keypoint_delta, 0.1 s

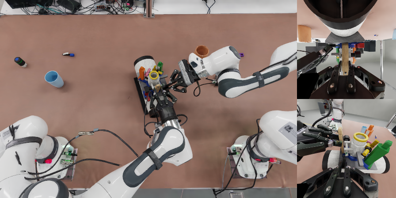R 102 848 387, -73 67 -14, -29 -12 95, 11. L 43 788 344, -28 12 95, -96 0 -28, 24. Camera 1038, 0 94 35, 100 0 0

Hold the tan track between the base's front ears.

R490501497497497511503499491 L500500500523500507477500493
